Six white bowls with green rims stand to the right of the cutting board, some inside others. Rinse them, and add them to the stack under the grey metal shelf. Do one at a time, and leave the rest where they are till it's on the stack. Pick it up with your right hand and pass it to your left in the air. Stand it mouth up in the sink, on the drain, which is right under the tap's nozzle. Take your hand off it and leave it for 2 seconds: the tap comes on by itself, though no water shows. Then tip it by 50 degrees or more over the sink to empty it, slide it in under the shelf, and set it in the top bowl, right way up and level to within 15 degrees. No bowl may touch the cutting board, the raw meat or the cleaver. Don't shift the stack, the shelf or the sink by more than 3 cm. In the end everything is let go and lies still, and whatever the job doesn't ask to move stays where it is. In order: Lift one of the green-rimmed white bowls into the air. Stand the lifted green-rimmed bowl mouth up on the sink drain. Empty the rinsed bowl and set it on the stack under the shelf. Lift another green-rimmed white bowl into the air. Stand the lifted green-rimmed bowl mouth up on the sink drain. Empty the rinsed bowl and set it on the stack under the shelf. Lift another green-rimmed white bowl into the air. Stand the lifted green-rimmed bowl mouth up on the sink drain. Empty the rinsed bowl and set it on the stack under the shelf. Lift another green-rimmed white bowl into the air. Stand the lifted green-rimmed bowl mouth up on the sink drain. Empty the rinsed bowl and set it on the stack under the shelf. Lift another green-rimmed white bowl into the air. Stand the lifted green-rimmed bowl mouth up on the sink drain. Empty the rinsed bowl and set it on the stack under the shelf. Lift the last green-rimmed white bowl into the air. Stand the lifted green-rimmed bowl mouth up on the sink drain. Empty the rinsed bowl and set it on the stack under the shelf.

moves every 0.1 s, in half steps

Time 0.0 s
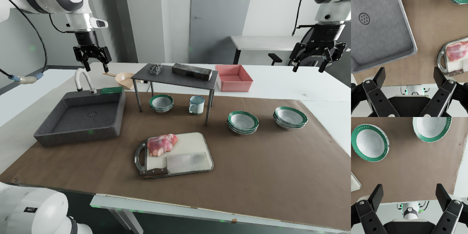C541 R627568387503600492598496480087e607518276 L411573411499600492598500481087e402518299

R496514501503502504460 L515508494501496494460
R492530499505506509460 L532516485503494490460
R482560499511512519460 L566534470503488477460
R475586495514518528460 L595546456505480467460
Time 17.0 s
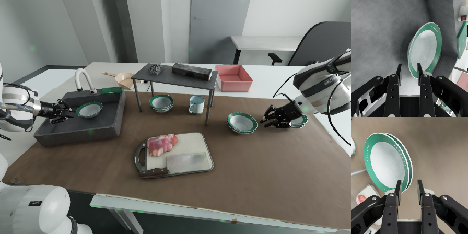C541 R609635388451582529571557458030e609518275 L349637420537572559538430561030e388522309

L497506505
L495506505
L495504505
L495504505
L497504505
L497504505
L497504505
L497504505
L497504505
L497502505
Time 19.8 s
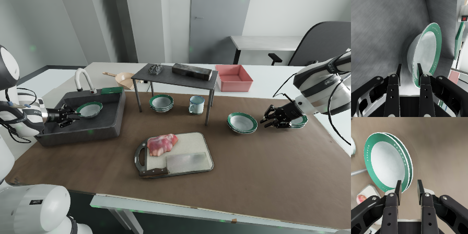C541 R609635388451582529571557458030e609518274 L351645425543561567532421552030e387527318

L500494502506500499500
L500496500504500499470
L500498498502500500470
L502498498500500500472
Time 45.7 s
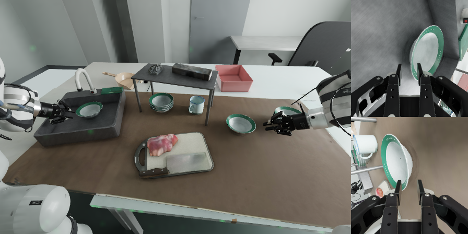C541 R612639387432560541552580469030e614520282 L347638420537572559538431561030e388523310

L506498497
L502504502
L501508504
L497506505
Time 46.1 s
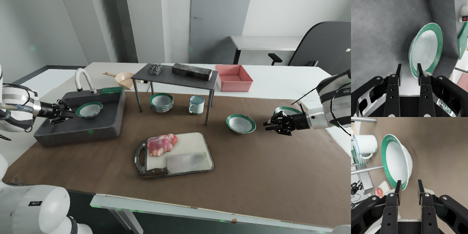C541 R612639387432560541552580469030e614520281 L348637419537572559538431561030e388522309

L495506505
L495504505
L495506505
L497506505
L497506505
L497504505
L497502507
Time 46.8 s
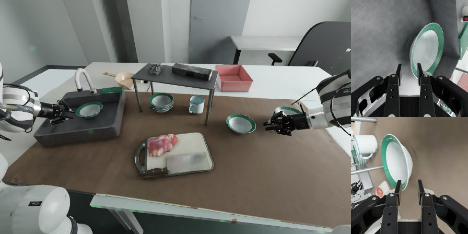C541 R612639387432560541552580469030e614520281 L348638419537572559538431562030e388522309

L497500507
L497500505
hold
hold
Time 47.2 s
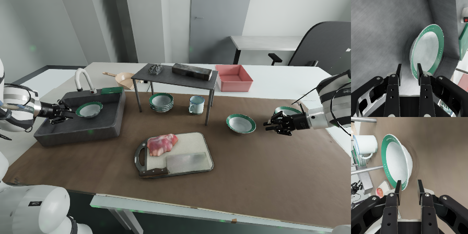C541 R612639387432560541552580469030e614520281 L348638420537572558538431562030e388523310

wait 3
L507506507506500497500
L512514514511500492500
L520526523519500489500
L524534529524502486500
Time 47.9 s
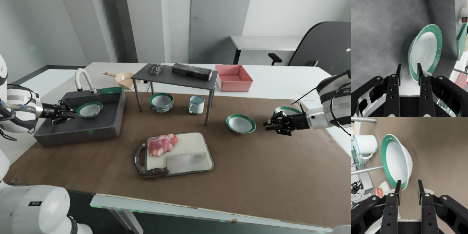C541 R612639387432560541552580469030e614520281 L349640422538569562535427559030e388524312

L520534527524502486500
L514526524523502489500
L505512520517502492500
L500500514514500496500
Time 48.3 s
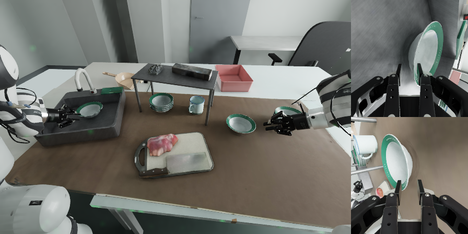C541 R612639387432560541552580469030e614520281 L352645424542562566532422553030e387526318

L500492512510500499500
L501488510510500499500
L501490508508500499500
L501490506508500499500
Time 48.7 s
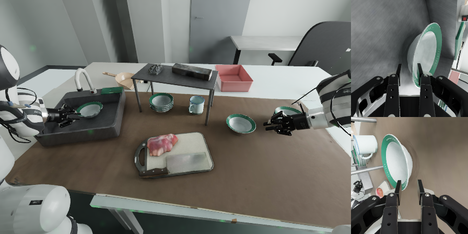C541 R612639387432560541552580469030e614520281 L352645425542561567532421552030e387527318

L501492504508500499500
L500494502
L502496500502500498470
L502498498500500498470
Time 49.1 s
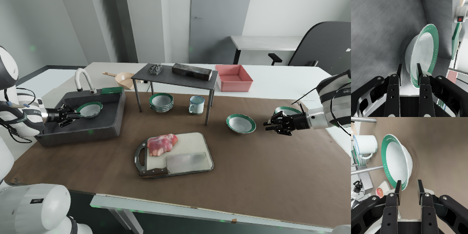C541 R612639387432560541552580469030e614520281 L351644425543559569531419550021e386527318

L504500497500500500472
L504500497500500500487
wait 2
L501488492494502503500
L500476488491504505495
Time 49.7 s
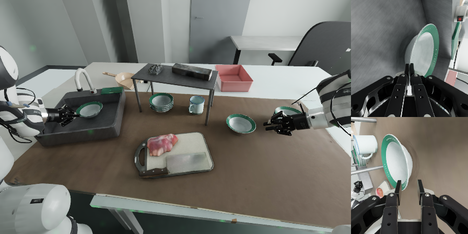C541 R612639387432560541552580469030e614520281 L352644425543559568532419550005e387526317

L501448476480510513496
L499422468471514520496
L497404464462516530496
L497398466461516536496
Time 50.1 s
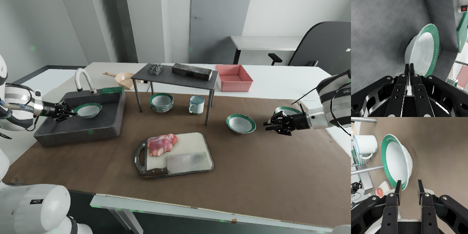C541 R612639387432560541552580469030e614520281 L352636421542573554544431558005e388523311

L495412468460516542496
L494432473460516546496
L491446477460516548496
L489454481461516550496
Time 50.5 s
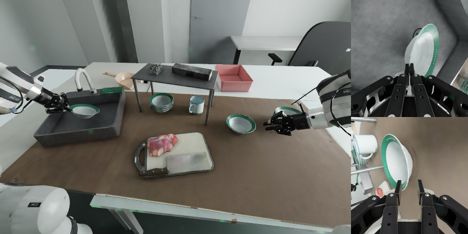C541 R612639387432560541552580469030e614520281 L351627415529590532564457564005e390520302

L490454483461516550495
L492452483458518548496
L489448481458518548496
L487446482458518548496
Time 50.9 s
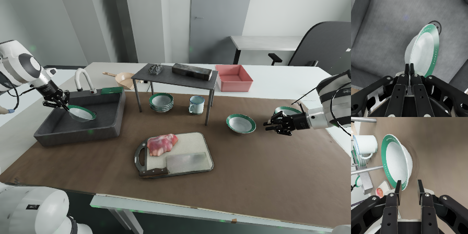C541 R612639387432560541552580469030e614520281 L351622411509599509578487561005e392519301

L484448484464516546496
L484452488468514543496
L481462495475510536496
L482470499480506531496
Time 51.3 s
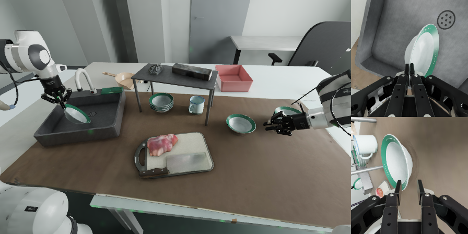C541 R612639387432560541552580469030e614520281 L352616408493600494584510554005e393519302

L480480505487502524496
L481486509492498517496
L481490511496496515496
L481490511498496512496
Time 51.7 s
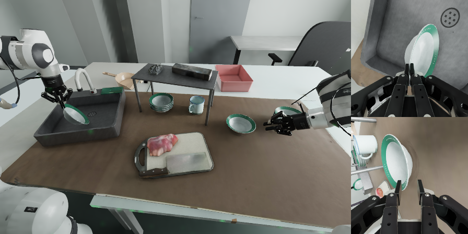C541 R612639387432560541552580469030e614520281 L351615408489599490584514552005e394520303

L488488512501498506496
L494488513504500499496
L508490515512502486496
L521492517518506471496
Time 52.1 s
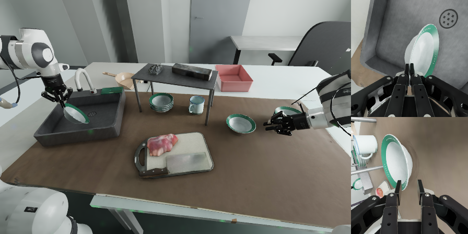C541 R612639387432560541552580469030e614520281 L352615409492599492584511552005e394520303

L533492522526510456496
L539492521533512447496
L543490518537512444496
L545492516538512442496
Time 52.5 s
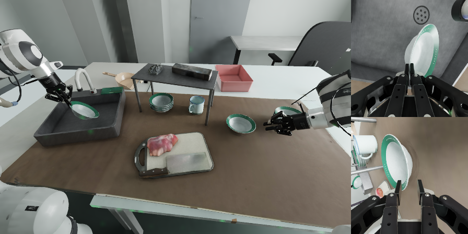C541 R612639387432560541552580469030e614520281 L359615412520598504586481547005e392520302

L552492511538512442496
L556492508538512442496
L567496501536514440496
L574500496532516439496
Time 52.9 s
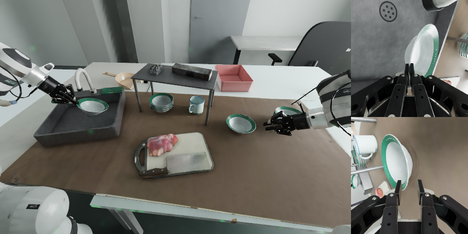C541 R612639387432560541552580469030e614520281 L369615414550585519578447534005e391520302

L597510488530514439496
L613520486526510442496
L639524482522498454496
L657522480516488467496
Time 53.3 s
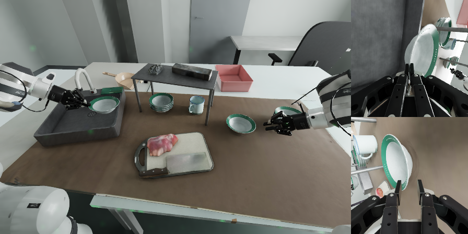C541 R612639387432560541552580469030e614520281 L387618412573564524560424523005e391520302

L673514479512478482496
L682504476509472493496
L685496468508466497496
L680492460504464497496
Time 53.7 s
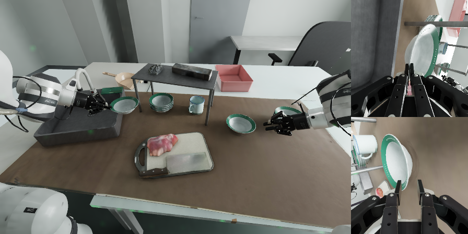C541 R612639387432560541552580469030e614520281 L415622412573559535553419526005e395518294

L660492457502464500496
L640496460500466500496
L600496468500472500496
L571496476498478500496
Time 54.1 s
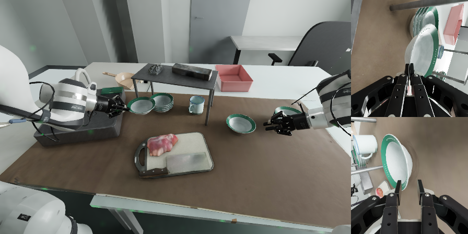C541 R612639387432560541552580469030e614520281 L438622408567559545550419532004e398516285

L532494485498484498496
L507492493500488498496
L495490495500490498496
L491490495500492500496
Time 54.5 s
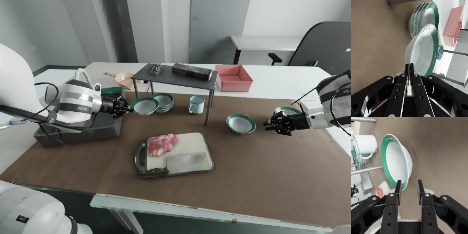C541 R612639387432560541552580469030e614520281 L441623407566559546548419534004e398516284

L491490493500492500496
L493490493500492500496
L495490493502494498496
L499490492
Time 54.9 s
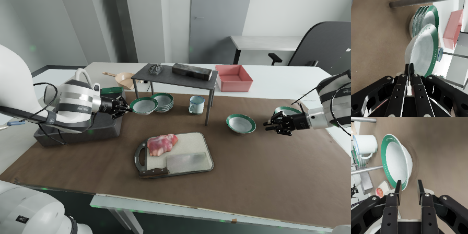C541 R612639387432560541552580469030e614520281 L440622407565559548547419536004e398516283

L501492494
L499496496
hold
hold
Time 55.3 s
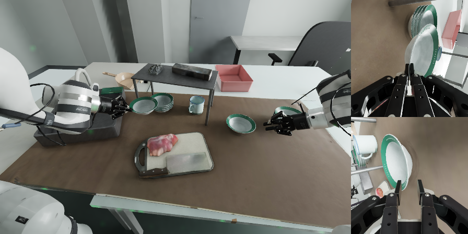C541 R612639387432560541552580469030e614520281 L440621406565559549547419535004e397516281

L499502504
L501502504
L501502504
L501502504
L501502504
L501502504
L501502504
R491508505 L511504519500500502496
R481516511 L521504535500498502496
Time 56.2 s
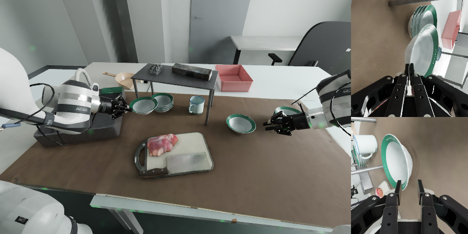C541 R612639387432561541552580469030e614521282 L440621407565558549546419535004e398516282

R469526521 L542506569500496502496
R460536528 L558510597500494502496
R456542533 L574518621501492504496
R457544536 L582526636501492504496
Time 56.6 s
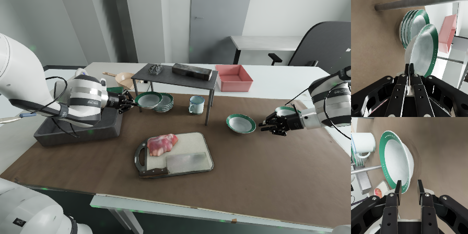C541 R607642388432561539553579469030e613521284 L448619417564557552544418536004e401517290

R467538535 L583532642499492504496
R474532532 L581534642501492504496
R485524524 L564550620501492504496
R491516520506504501500 L548564596498492502496
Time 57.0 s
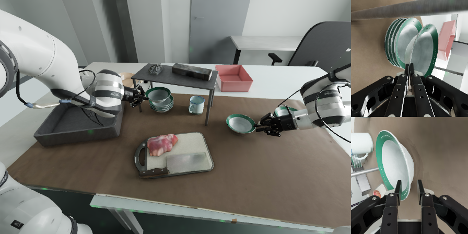C541 R603645391431562539553579468030e613523287 L459622434562557554544418537004e408521306

R494512517506504501500 L529564563
R496510515506502501500 L514556538
R494510513506502501500 L503540524
R494510513506502501500 L500528516
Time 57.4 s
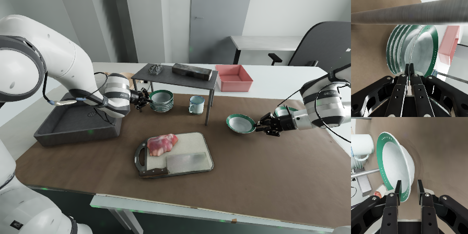C541 R603645392431561540552579468030e613523287 L462630438561558554543419539004e411525314

R495510511 L500518512
R499510506 L499512510
R503506506 L499510510
R505502503 L499508510
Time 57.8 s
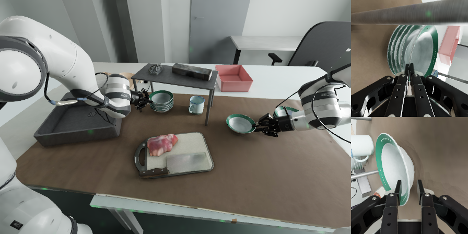C541 R602647393432560541552580469030e613524289 L462631439560558555543419539004e411525315

R504498501 L499508510
R500496500 L499508510
R498496498 L499508510
R498496498 L499508510
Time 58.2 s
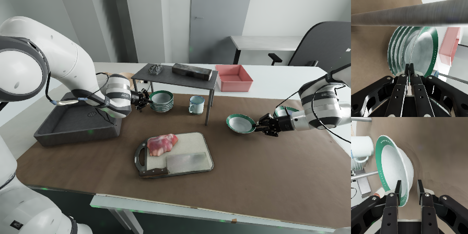C541 R603647393432560542552580469030e613524289 L462632439560558555544419538004e412525316

R498496498 L499504508502500500514
R498496498 L499500504502500500512
R500496498 L498498502500500500512
R500496498
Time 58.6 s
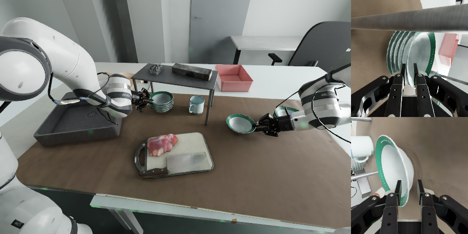C541 R603647393432560542552580469030e613524289 L462632441560558555544418538016e412526317

R500496498 L492494489
R500496498 L485488482
R500496498 L473476469
R500496498 L462464457
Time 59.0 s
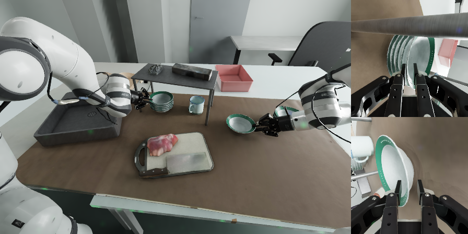C541 R603647393432560542552580469030e613524289 L460631441560557556543418538016e411525316

R500496498 L460460447
R500496498 L464462443
L474472447
L486482456496504499500
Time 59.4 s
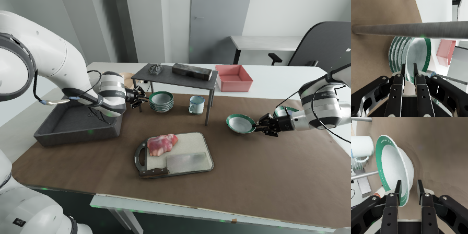C541 R603647393432560541552580469030e613524289 L456626438559557557544418537016e409523311

L493492463496504499500
L495498468494504499500
L498498472494504499500
L498498472496504499500
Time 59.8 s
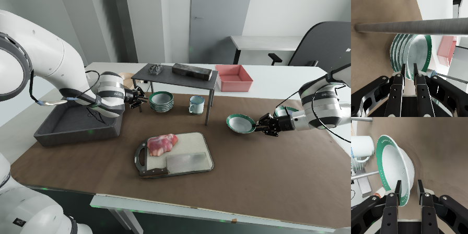C541 R603646393432560542552580469030e613524289 L455626436559558557544418537016e408522310

L499496476
L497494480
L498494488
L499496496
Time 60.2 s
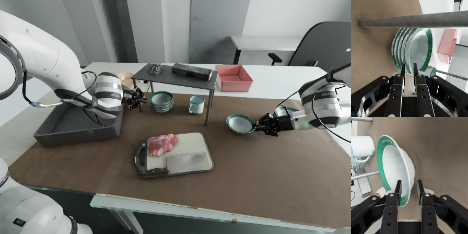C541 R603646393432560542552580469030e613524289 L455625434560558555544418538016e407521307

hold
L505502503
L505504503
L505504503
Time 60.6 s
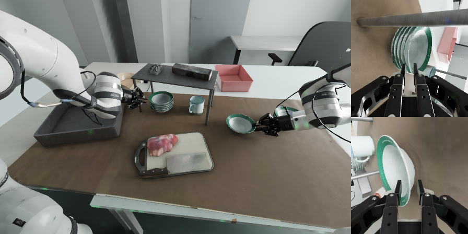C541 R603646393432560542552580469030e613524289 L455625433560558555544418537016e407521307

L503504504
L501504506
L499504506
L499504506
L499504506
L501504506
L501504506
L501504506
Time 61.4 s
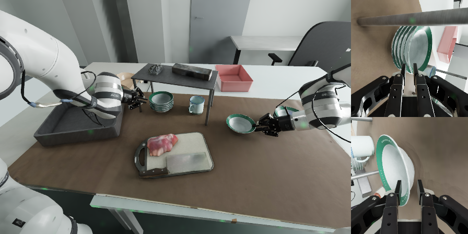C541 R603646393432560542551580469030e613524289 L455625433560558555544418537016e407521307

L501502506
L501500506
L501500504
hold
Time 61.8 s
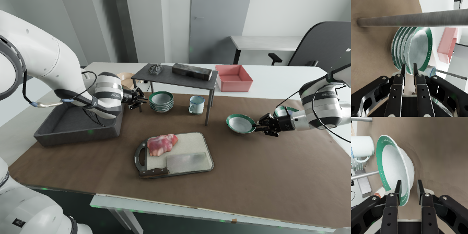C541 R603646393432560542551580469030e613524289 L455626434560558555544418537016e408521307

hold
hold
hold
R498500498500498500470 L493492493
R498500500500498500470 L488486486
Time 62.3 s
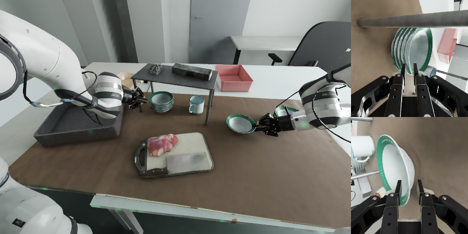C541 R603646393431560542551580469021e613524289 L455626434560558555544419538016e407521307

R500500500500498498471 L493476467498504500500
R500502500500500498487 L498466446498508500500
R500502500500500498495 L518460417498514500514
L537456390498520500514
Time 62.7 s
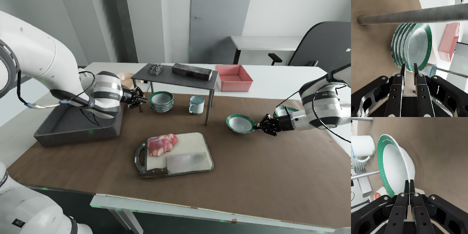C541 R603646393431560542551580469004e613523289 L456623431561559553546419537023e407520304

R500486500 L556456367498526500513
R500472500 L564456355496530501500
R495438497 L566456351496532501500
R489408493 L563458350496532501500
